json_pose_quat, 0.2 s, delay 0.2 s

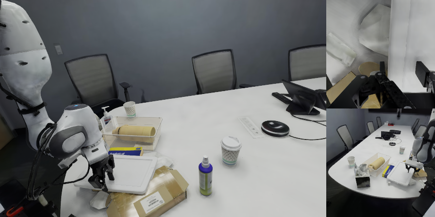R 390 -24 82, -2 -7 -100, 94 34 -4, 50. Camera 130 -528 648, 72 52 -46, 53 -84 -11
{"arm": {"position": [0.390, -0.024, 0.082], "rotation": [0.012, 0.575, 0.817, -0.033], "gripper": 0.050}}

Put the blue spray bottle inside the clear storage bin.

{"arm": {"position": [0.389, -0.024, 0.086], "rotation": [0.013, 0.572, 0.820, -0.032], "gripper": 0.053}}
